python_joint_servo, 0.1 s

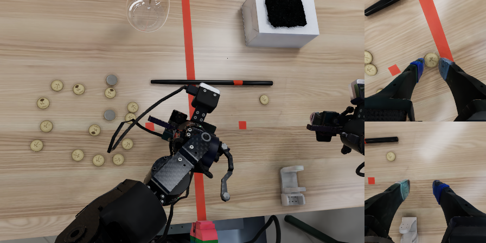R joints -5 43 -14 91 45 -16 -45, 287 -262 91, 49 -3 -87, -7 -100 -1, 34. L joints -24 -16 62 71 -38 24 46, 285 27 28, 36 -16 -92, -40 -92 0, 23. Camera 151 201 701, 20 -24 -95, -6 -97 23
right.servo_j([-0.089, 0.754, -0.237, 1.596, 0.782, -0.274, -0.790])
right.gripper.move(0.034)
left.servo_j([-0.426, -0.273, 1.086, 1.246, -0.661, 0.419, 0.797])
left.gripper.move(0.023)

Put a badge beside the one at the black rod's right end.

right.gripper.move(0.033)
left.servo_j([-0.432, -0.183, 1.082, 1.145, -0.613, 0.381, 0.765])
left.gripper.move(0.012)
